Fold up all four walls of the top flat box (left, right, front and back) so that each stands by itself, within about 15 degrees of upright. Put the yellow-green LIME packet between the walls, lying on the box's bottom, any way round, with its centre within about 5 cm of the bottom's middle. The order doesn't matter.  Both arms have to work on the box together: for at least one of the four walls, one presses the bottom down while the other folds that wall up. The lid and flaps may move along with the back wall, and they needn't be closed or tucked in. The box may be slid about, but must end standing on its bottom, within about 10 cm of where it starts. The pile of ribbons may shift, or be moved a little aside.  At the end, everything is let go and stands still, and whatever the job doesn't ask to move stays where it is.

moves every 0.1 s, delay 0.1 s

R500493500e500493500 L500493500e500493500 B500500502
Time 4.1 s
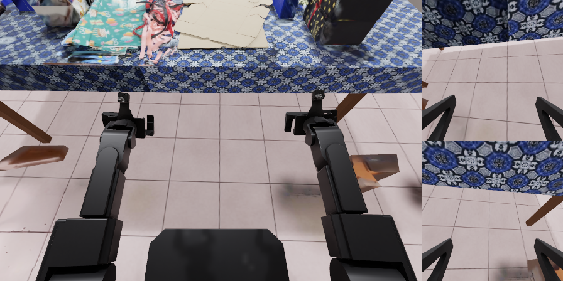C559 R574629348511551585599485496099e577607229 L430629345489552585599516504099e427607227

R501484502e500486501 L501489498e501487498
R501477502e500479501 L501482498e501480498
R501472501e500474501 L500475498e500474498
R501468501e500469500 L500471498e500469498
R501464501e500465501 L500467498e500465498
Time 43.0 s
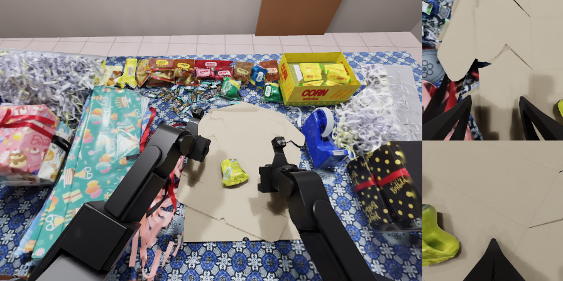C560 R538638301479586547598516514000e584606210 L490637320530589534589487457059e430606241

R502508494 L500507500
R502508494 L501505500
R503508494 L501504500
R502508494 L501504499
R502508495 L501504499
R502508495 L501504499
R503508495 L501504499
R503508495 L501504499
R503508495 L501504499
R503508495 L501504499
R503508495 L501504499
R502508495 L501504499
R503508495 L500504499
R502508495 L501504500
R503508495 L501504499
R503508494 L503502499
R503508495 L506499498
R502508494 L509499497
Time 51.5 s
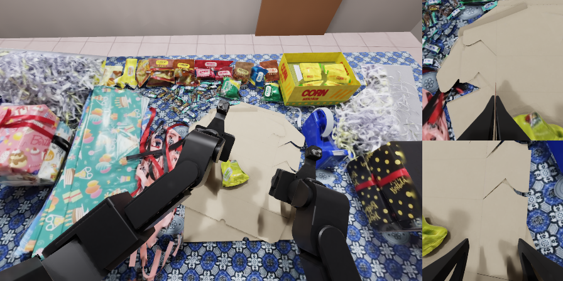C560 R550628289500588547595515471059e572606197 L505622320522579557593501463002e434604250

R521498494 L499507495
R513496497 L499507495e496498501
R508498499 L499507495e496498501
R503500502 L500506496
R501503501 L499506496
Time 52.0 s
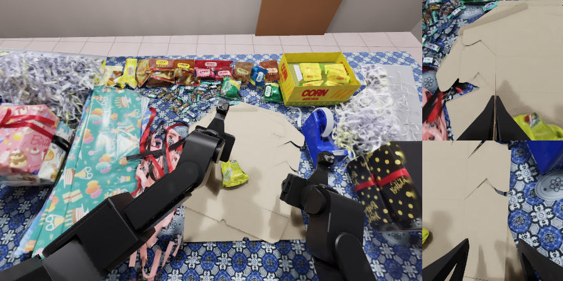C560 R556629288502587549594514470059e577604193 L505622320522579557593500464002e434604251

R500505500 L499506496
R499506499 L500506496
R499506499 L499506496
R499504499 L499506496
R499501499 L499506496
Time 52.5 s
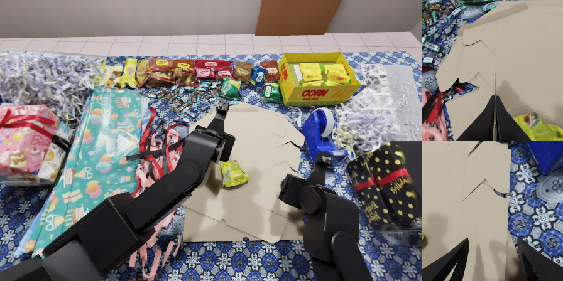C560 R557632288503587549595513470059e577604193 L505622320522579557593500464002e434604251

R498499499 L499506496
R499498499 L499506497
R499498499 L499506496
R499498500 L499506496
R499498500 L499506497
R500498500 L499506496
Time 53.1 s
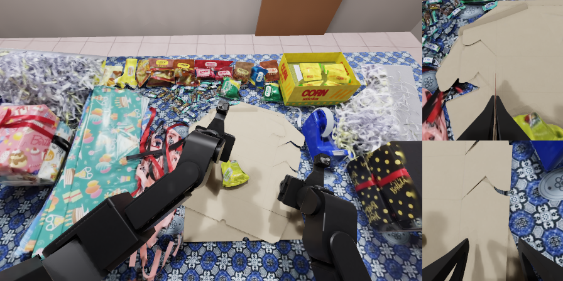C560 R556633288503587549594514470059e576604193 L505622320522579557593500464002e434604251

L499506496
L499506496
L499506496
L499506496
L499506496
L499506497
R499504502500499500500 L499506496
R498509502 L499506496
R498511502 L499506497
R498511501498499499500 L499506496
R497510501 L499507496
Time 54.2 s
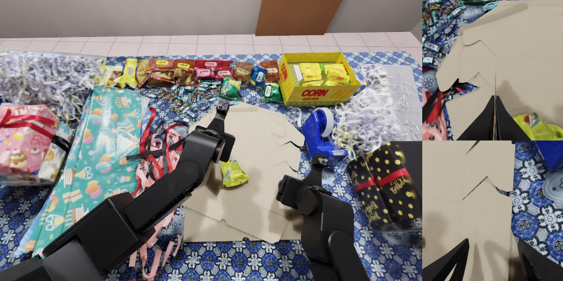C560 R556635289502587550595514471059e576604192 L505622320522579557593500464002e434604251

R497509502 L499506496
R497509502 L499506496
R496509502 L499506496
R496507502 L499506497
R497504501 L499506496
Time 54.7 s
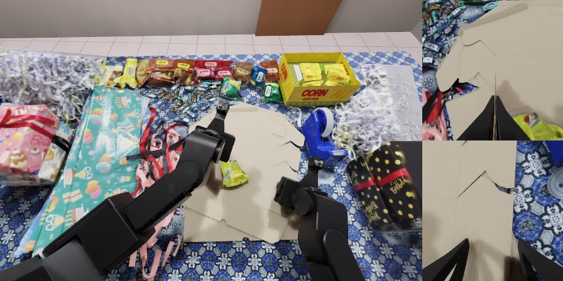C560 R556638289503587549595514471059e576604192 L505622320522579557593500464002e434604251

R497504501 L499506497
R497504501 L499506497
R497504501 L499506496
R497504501 L499506497
R497504500 L499506496
R497504499 L499506496
R497504499 L499506497
R497504500 L499506497
R497504500 L499506496
R497504499 L499506497
R497505499 L499506497
R497505499 L499506497
R495501501 L499506496
R493499502 L499507496
R490498503 L499506497
R487498505 L499506497
R490498504 L499506496
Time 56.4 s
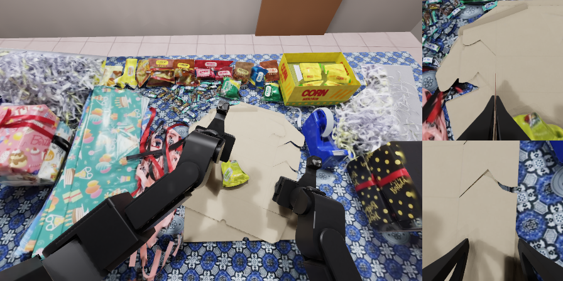C560 R554638289503588548595513471059e575605193 L505622320522579557593500464002e434604251

R495497504 L499506497
R495496504 L499506497
R495496504 L499506497
R495493504502498501500 L499506497
R495491504502497502500 L499506497
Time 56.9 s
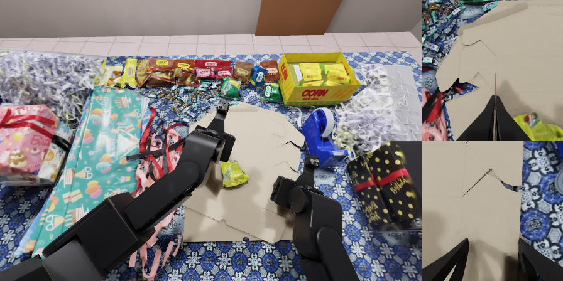C560 R553638289503588548595513470060e574605194 L505622320522579557593500464002e434604251

R495488504502497502500 L499506497
R495487503502497502500 L499506497
R494481505503497503500 L499506497
R493477505504497503500 L499506497
R492475507505497503500 L499506497
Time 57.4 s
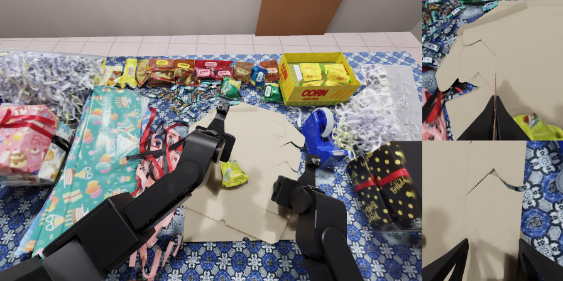C560 R553636288499588547595516472061e575605194 L506622320522579557593500464002e434604251

R490475507505496504500 L499506497
R488475508505496504500 L499506497
R486475509504496504500 L499506497
R492481507504496504500 L499506497
R498486504504497503500 L499506497
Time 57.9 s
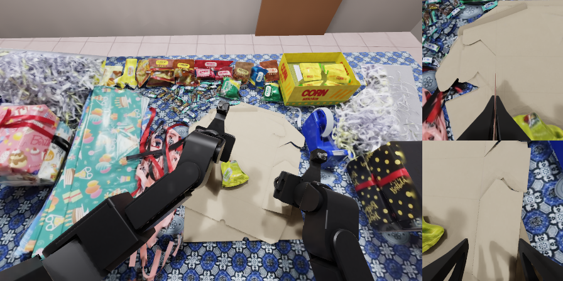C560 R550628289493587549594522475061e575605194 L506622320522579557593500464002e434604251

R505491500503498501500 L499506497
R511493499 L499506497
R514493498502499498500 L499506497
R513494497 L499506497
R514494496501500499500 L499506497
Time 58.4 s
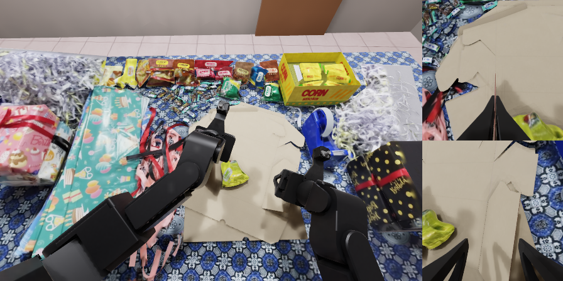C560 R550626290488585551594526479061e578604194 L506622320522579557593500464002e434604251

R512494498 L499506497
R509494499 L499506497
R506495500 L499506497
R505495500 L499506497
R505495500 L499506497
R505495500 L499506497
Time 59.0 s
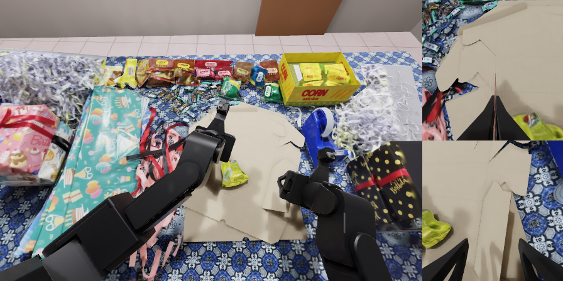C560 R552626289488585551594527478061e580603193 L506622320522579557593500464002e434604251

R505497499 L499506497
R503498499 L499506497
R502499500 L499506497
L499506497
L499506497
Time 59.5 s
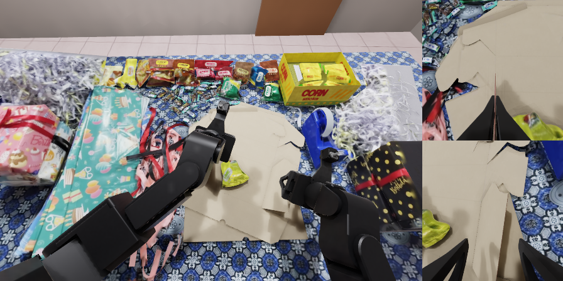C560 R553625289488585552594526479061e581603192 L506622320522579557593500464002e434604251

L499506497
L499506497
L499506497
R501509499502499503500 L499506497
R501520498503497505500 L499506497
R501526493 L499506497
R495524495495500500500 L498506497
R486507509498500500500 L498506497
R480497517500500500500 L499506497
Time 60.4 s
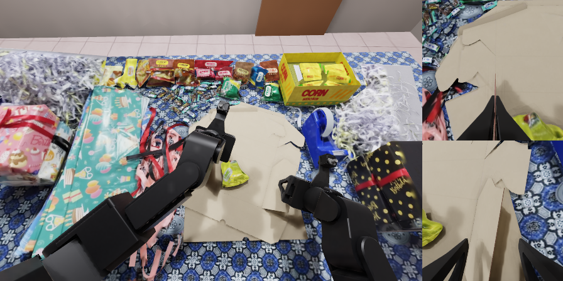C560 R554631289485583553594529481061e583601190 L506622320522579557593500464002e434604251

R477488520504500500490 L498506497
R481488513506500499490 L499506497
R483491506504503495481 L499506497
R484492506502505491486 L498506497
R474494507502506492488 L499506497
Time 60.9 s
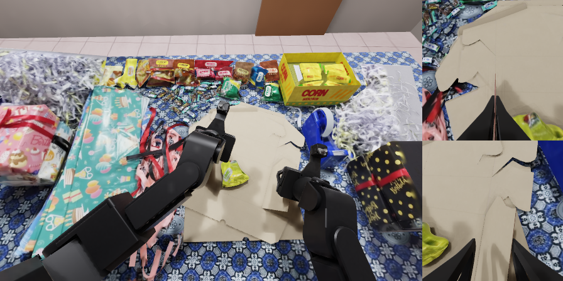C560 R551627294497581559596519479039e575605196 L506622320522579557593500464002e434604251

R474494512503507490495 L498506497
R471500511500507491500 L499506497
R473503510499507491500 L499506497
R479504507499504496500e488505520 L499506497
R484505503499500500500e506504518 L498506497
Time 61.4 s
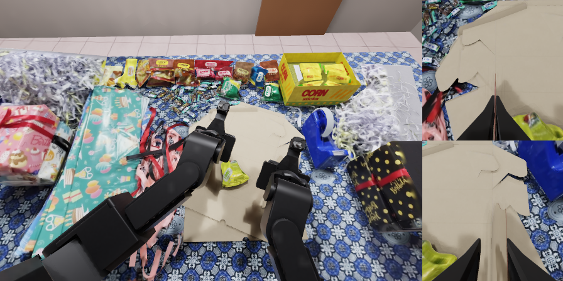C560 R545623298522576561594500465031e559609200 L506622320522579557593500464002e434604251

R493502505500497498500 L498506497
R496502502 L498506497
R497500500500499500505 L498506497
R501499497500499500505 L498506497
R499489489497492501518 L498506497
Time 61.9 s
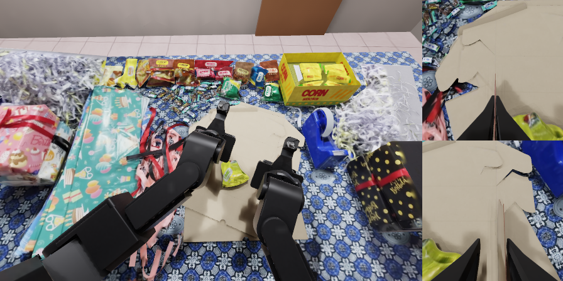C560 R543625298523577560593500464033e562609204 L506622320522579557593500464002e434604251

R496479482494485502516e533496498 L498506497
R496474480496482503509e536495496 L498506497
R495477481497481502500 L498506497
R497487476496482500511 L498506497
R497494474497481499511 L499506497
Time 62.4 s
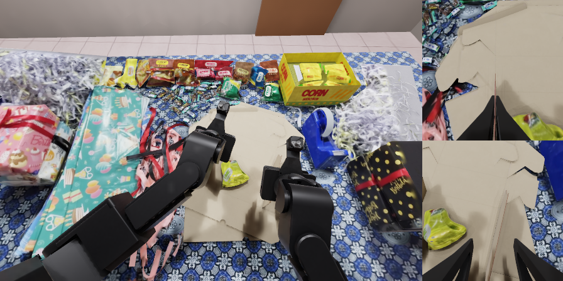C560 R541617291506583556600500490051e575607203 L506622320522579557593500464002e434604251

R499500470497481498507e534484478 L498506497
R498502469497481498500e533482478 L498506497
R500502469496483498500 L498506497
R502501472497481497500 L498506497
R499501471498480498500 L499506497
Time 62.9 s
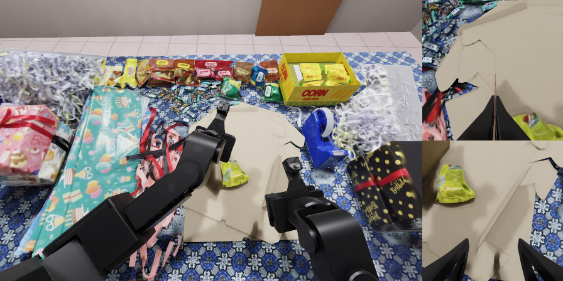C560 R541618279492586551598496521059e591601197 L506622320522579557593500464002e434604251

R499502469497481497500 L498506497
R498504470496481497500 L498506497
R496503473497481498500 L498506497
R497506479498481497500 L498506497
R494509483499481498500 L498506497
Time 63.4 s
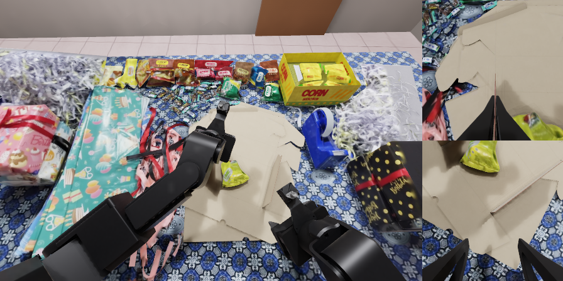C560 R540619266479588543583492556059e611589197 L506622320522579557593500464002e434604251

R494510487500481497500 L498506497
R494512488499481496500 L498506497
R495513491500481496500 L498506497
R496513493501481496500 L498506497
R497514491499482496500 L498506497
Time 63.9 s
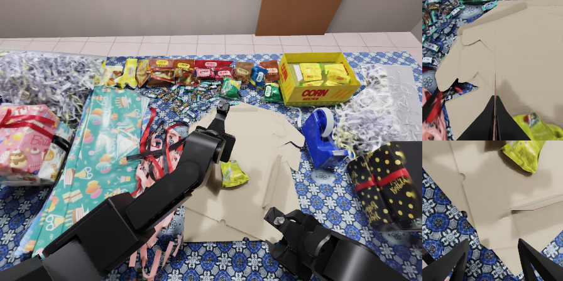C560 R537622260470588536561489579059e620583203 L506622320522579557593500464002e434604251

R496514492500483497500 L498506497
R498509496500491498500e503499508 L498506497
R502511499499498498500 L498506497
R501511502 L498506497
R503512503 L498506497
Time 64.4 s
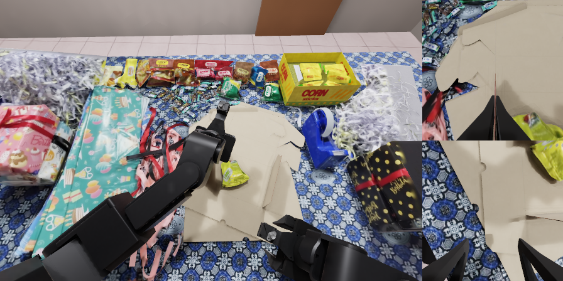C560 R536627257466589529541487590059e623581209 L506622320522579557593500464002e434604251

R503510504 L498506497
R502509504 L498506497
R502509505 L498506497
R502509506 L498506497
R501506505 L498506497
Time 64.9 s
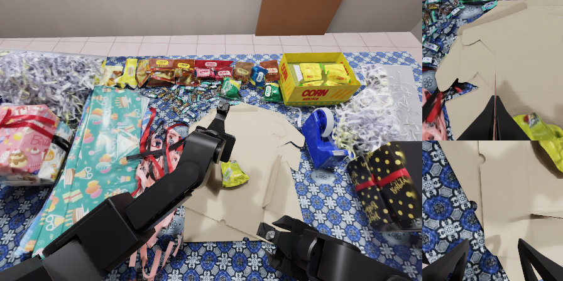C560 R536632257466590528541488590059e623581209 L506622320522579557593500464002e434604251

R500502505 L498506497
R499500504 L498506497
R499500504 L498506497
R499500503 L498506497
R499501503 L498506497
R499501503 L498506497
R499500502 L498506497
L498506497
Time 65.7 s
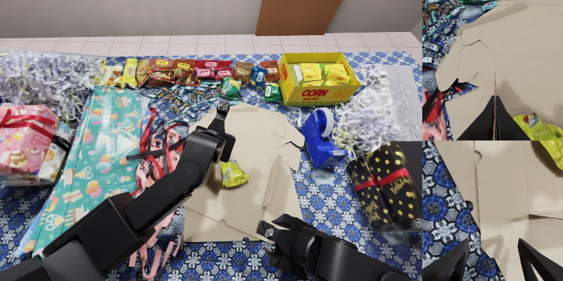C560 R537633258466590529541487590059e623582210 L506622320522579557593500464002e434604251

L498506497
L498506497
L498506498
L498506497
R500504503 L498506497
R500508505 L498506497
R501510506 L498506497
R501507503 L498506497
R501506501 L498506497
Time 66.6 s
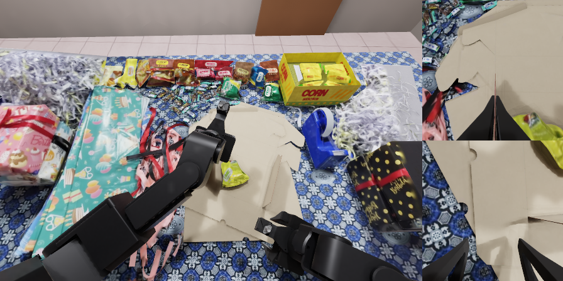C560 R537635260467590529542486590060e622583210 L506622320522579557593500464002e434604251

R500506501 L498506497
R501508501 L498506497
R501508501 L498506497
R501505500 L498506497
L498506497
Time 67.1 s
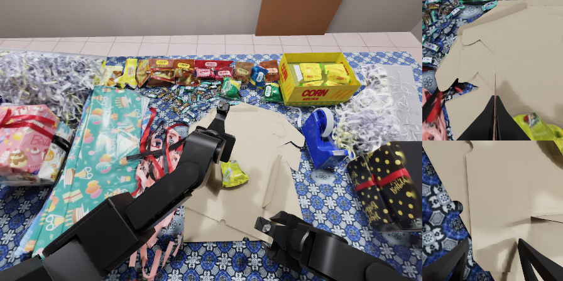C560 R537639261467590529542487590060e622583211 L506622320522579557593500464002e434604251

L498506497
L498506497
L498506497
L498506497
L498506497
L498506497
L498506497
L498506497
L498506497
L498506497
L498506497
L498506497
R500499502 L498506497
R501499504 L498506497
R502499505 L498506497
R503499504 L498506497
R503498503 L498506497
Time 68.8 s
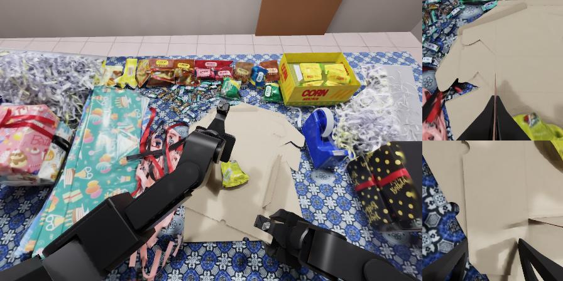C560 R537639262466590529541486590060e622583212 L506622320522579557593500464002e434604251

R503496503 L498506497
R503495502 L498506497
R503494502 L498506497
R503494502 L498506497
R501492503 L498506497
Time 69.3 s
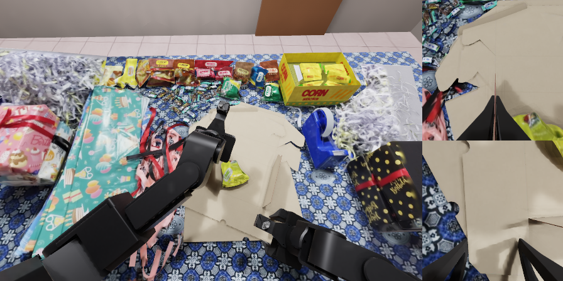C560 R537639262467590528541487590060e622583212 L506622320522579557593500464002e434604251

R502491503 L498506497
R502490503502501500500 L498506497
R503488503503501499500 L498506497
R503487502503501499500 L498506497
R504484503503502499500 L498506497
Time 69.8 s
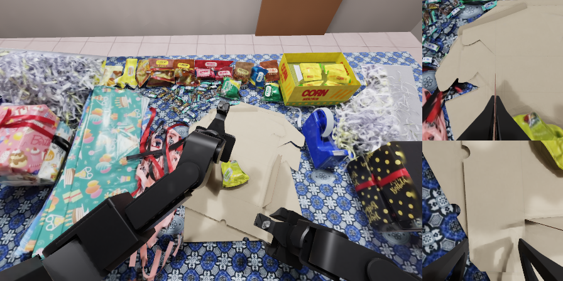C560 R537636262467590529541486590060e622583212 L506622320522579557593500464002e434604251

R505481505504502499500 L498506497
R504481504504501499500 L498506497
R506481503504502498500 L498506497
R507482505504502498500 L498506497
R507482505503501499500 L498506497
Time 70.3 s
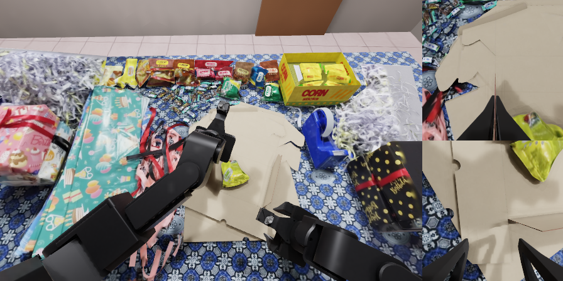C560 R537629265470588536544480588060e622583212 L506622320522579557593500464002e434604251

R505487498502501499500 L498506497
R503491493502501498500 L498506497
R500495489 L499506497
R497497486500500500500 L498506497
R496497487 L498506498
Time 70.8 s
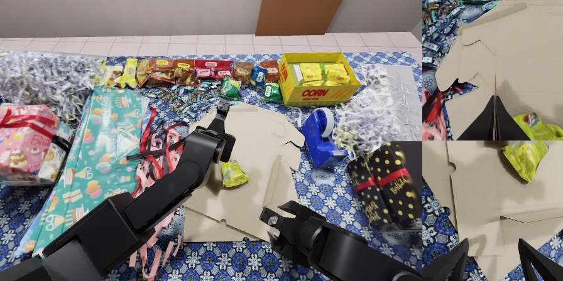C560 R539625265473588540545474586060e622582211 L506622320522579557593500464002e434604251

R495497485500500501500 L498506497
R495496487 L498506497
R495497488 L498506497
R496497492 L498506497
R498497495 L498506498
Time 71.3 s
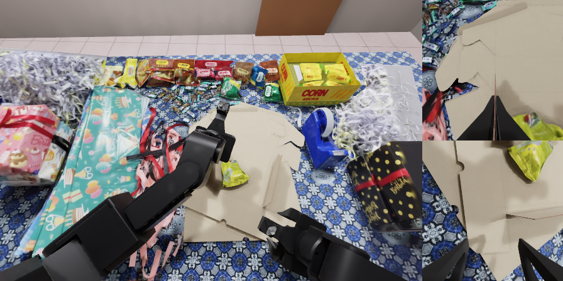C560 R538625262473587541545473585060e622583208 L506622320522579557593500464002e434604251

R498497495 L498506497
R498497494 L498506497
R498497494 L499506497
R499499495 L498506497
R500499498 L498506498
L498506498
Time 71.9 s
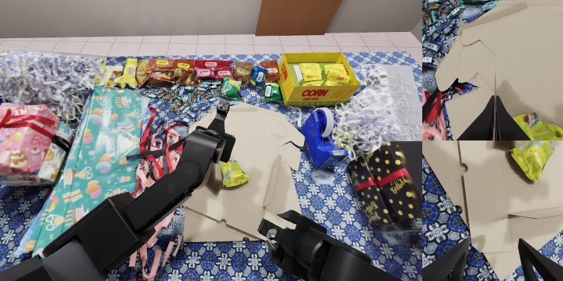C560 R537624261473587541545474586060e621583206 L506622320522579557593500464002e434604251

L498506497
L498506498
L498506498
L498506498
L498506497
R499514495502502499500 L498506497
R498528490503503498500 L498506497
R496529484497502499500 L498506498
R500526493498501499500 L498506498
R503522504501501499500 L498506498
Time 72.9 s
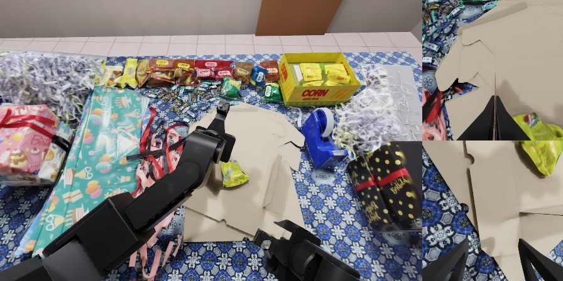C560 R536630258474585545547471583060e619583201 L506622320522579557593500464002e434604251

R505520505 L498506497
R504512508 L498506497
R504504512 L498506497
R505501516 L498506498
R503498520 L498506498
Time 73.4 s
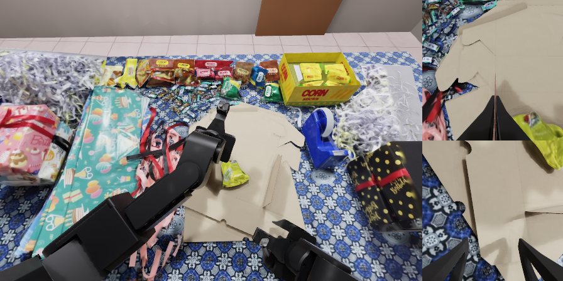C560 R537636259474586544547471583060e619584202 L506622320522579557593500464002e434604251

R499496520 L498506498
R499491517501500500490 L498506497
R498487513501500501490 L498506498
R502480518498499502480 L498506498
R503473524495497505486 L498506497
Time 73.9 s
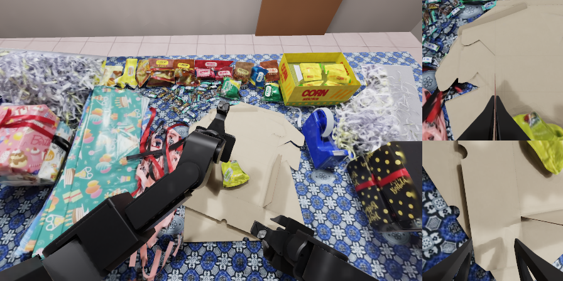C560 R537635261475588541545473585050e618585205 L506622320522579557593500464002e434604251

R510474534495495504482 L498506497
R514480532491494503489 L498506497
R514487532492494502482 L498506498e494496505
R514494530493495502489 L498506497e493496505
R512502519495498500483 L498506498499502502499
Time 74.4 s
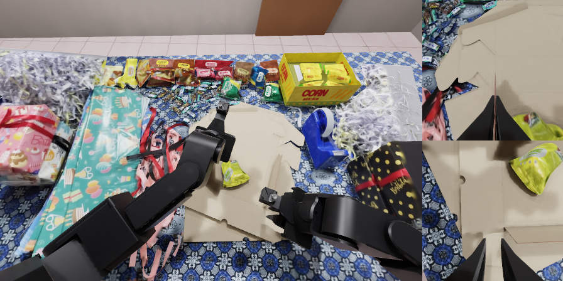C560 R536624270460590518537498593015e624582222 L506622320522579557594499465002e434604251

R511503513499501498489 L497506498
R506501505 L496506498499502502524
R505501505 L496506498499502502524
R505501505 L494504501500500502517
R505501505 L494497507
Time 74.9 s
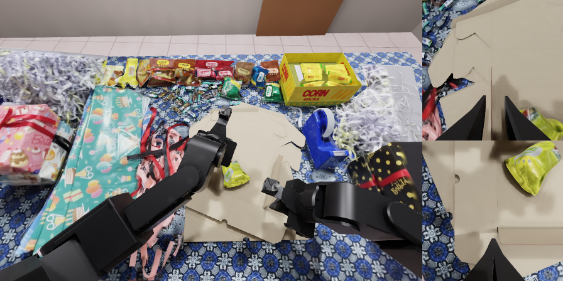C560 R537624273459590515536501593000e625581226 L506625317523581554592499462024e433604251

R505501504 L498495506
R505500505 L498495506
R504499504 L498497504
R502499503 L497484508500500500535
R501499502 L497470513499500500535
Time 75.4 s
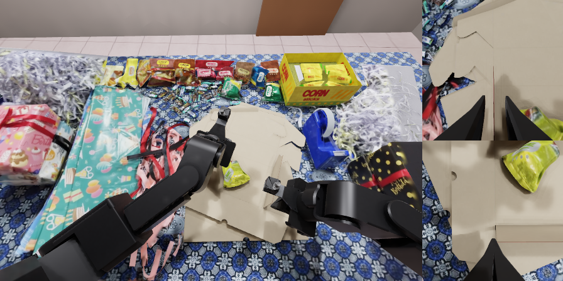C560 R539625273460591514536501593000e626580227 L506625317522582553593500462031e432603252

L499465517502500499521
L504473527500501497500
L506489531494503497500
L503492543494501499500
L504493532497500499500
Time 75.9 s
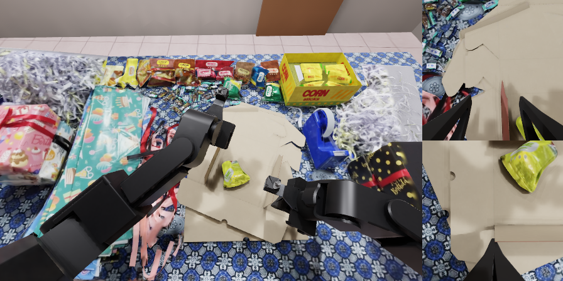C560 R539625274460591515536501593000e626580227 L504618327523586546592497460059e432599262

L509495528496501498500e507485528
L511497529492502498500e508480534
L506494542493502501500
L508492529496502499500
L508498527495500499500
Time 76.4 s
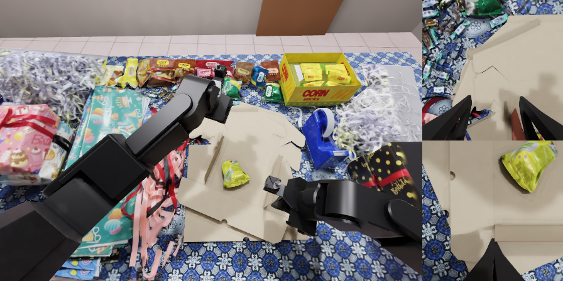C560 R539625274460591515536501593000e626580227 L504617343525590536591491459059e433590277

L509503528492502499500
L508500537492501499500e514473533
L502504529497500498500e506480523
L496517515
L497531497498501502500
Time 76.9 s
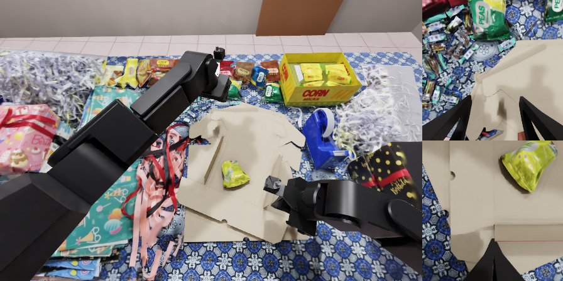C560 R539625274460591515536501593000e626580227 L504618357528592529590485458059e436581287

L497530494497501501500
L499521495
L502516496
L504514495
L506514493
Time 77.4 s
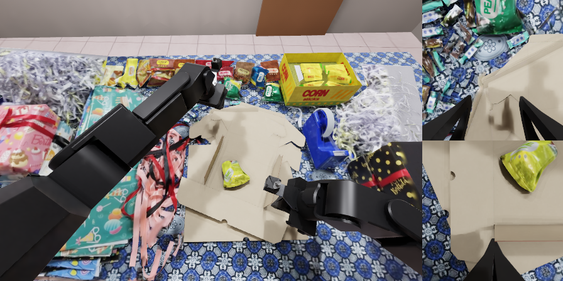C560 R539625274460591515536501593000e626580227 L502627358527592528590486458059e436583286

L509513492
L509512493
L511512492
L512511492
L514508492
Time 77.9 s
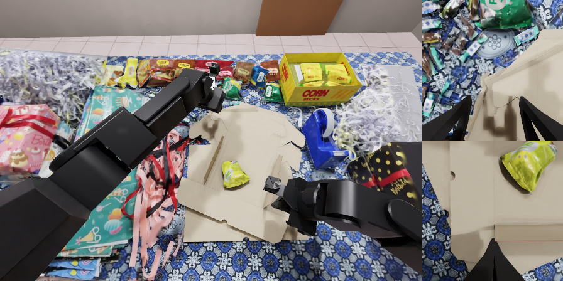C560 R539625274460591515536501593000e626580227 L500631358526592528590486459059e436583285

L514505492
L514502493
L514502493
L514502493
L514502493
L511501495
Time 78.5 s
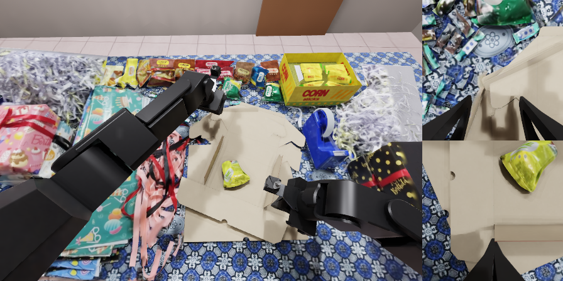C560 R539625274460591515536501593000e626580227 L502633357527593527590486459059e437584285

L504501497
hold
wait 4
R501498493504502498540 L514500495502499504500
R502497486508504496540 L528501490503497508500
R497495474507502498540 L542500484502499506500
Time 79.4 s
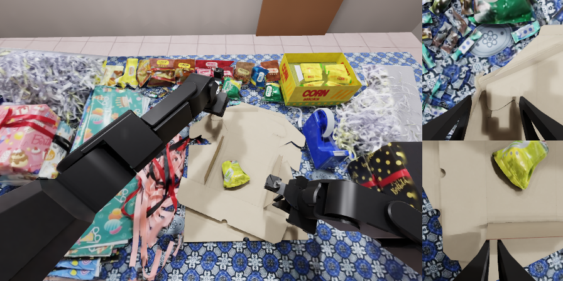C560 R541625275465591521539494592019e626580225 L504634356521593529592492461059e440584285

R493498466508502499531 L534503488502501503500
R491501467511505497518 L515509495502500503500
R484509457508505498507 L502516499501498504500
R476512459507504501500 L501519497499498504500
R483509471502502502500 L504512496
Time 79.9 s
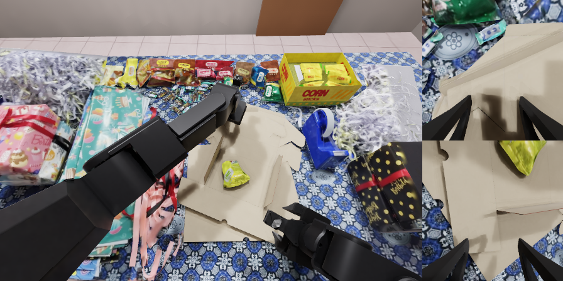C560 R542626266476587542544471585059e624581209 L515637352515593533592499461059e450586285

R490513482500501501500 L503505498
R496517494502502500500 L500504498
R495518492500502500500 L500504498
R495515491 L500504498
R495512494 L500504498
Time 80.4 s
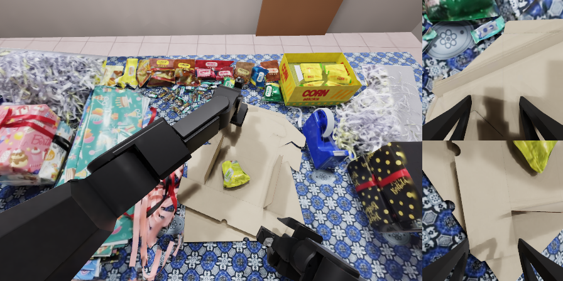C560 R539632261477584550547465581059e619583200 L516639352514593533592500462059e452586285

R496507496 L500504498
R496504499 L499504498
R496501502 L499504498e499496504
R497501504 L499504498e498495504
R498499507 L498504498
